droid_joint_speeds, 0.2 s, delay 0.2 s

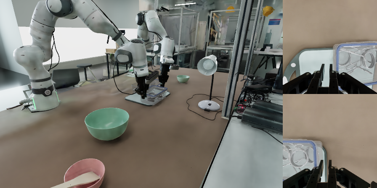R joints 33 27 0 -114 18 146 19, 518 -155 76, 0 20 -98, 2 -98 -20, 17. L joints -39 32 1 -106 -16 144 -26, 516 91 78, -1 -21 -98, 1 -98 21, 15. Camera 1078 -961 465, -55 76 -36, 81 58 -1

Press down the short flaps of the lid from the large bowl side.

[0.01, 0.00, -0.01, 0.00, 0.01, 0.00, -0.01, 1.00, 0.01, -0.01, -0.01, -0.02, 0.00, 0.01, 0.01, 1.00]
